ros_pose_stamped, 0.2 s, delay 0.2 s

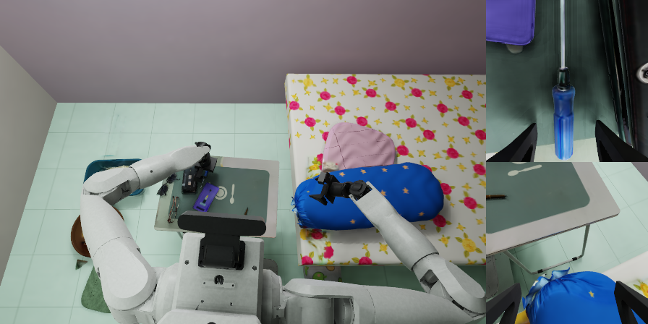R 450 -346 181, 25 66 -70, 94 -35 0, 80. L 570 160 18, 0 0 -100, 22 98 0, 48. Camera 34 -45 1362, 40 2 -92, 7 -100 1
right_pose: {position: {x: 0.4495, y: -0.3457, z: 0.1813}, orientation: {x: -0.757, y: -0.527, z: -0.318, w: 0.218}}
right_gripper: {position: 0.0803}
left_pose: {position: {x: 0.5704, y: 0.1604, z: 0.0182}, orientation: {x: 0.111, y: 0.994, z: -0.002, w: 0.002}}
left_gripper: {position: 0.0485}

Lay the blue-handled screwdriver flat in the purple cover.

right_pose: {position: {x: 0.4497, y: -0.3458, z: 0.1814}, orientation: {x: -0.758, y: -0.527, z: -0.318, w: 0.218}}
left_pose: {position: {x: 0.5692, y: 0.1599, z: 0.0136}, orientation: {x: 0.114, y: 0.993, z: -0.001, w: 0.002}}
left_gripper: {position: 0.0040}
